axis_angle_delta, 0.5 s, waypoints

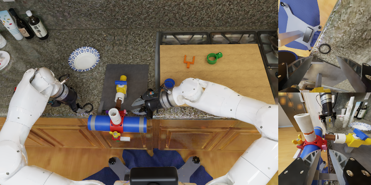R 407 85 132, 2 86 -50, 100 -6 -6, 23. L 469 356 65, 12 -23 -97, 89 46 1, 72. Camera -12 0 1031, 49 6 -87, 0 -100 -7

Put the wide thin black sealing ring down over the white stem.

right position: -0.1 -0.1 0.0; rotation: -0.47 0.76 0.45 0.1; gripper: 2.3
left position: 0.5 -0.8 -5.3; rotation: -0.48 -0.50 0.72 0.1; gripper: 7.3
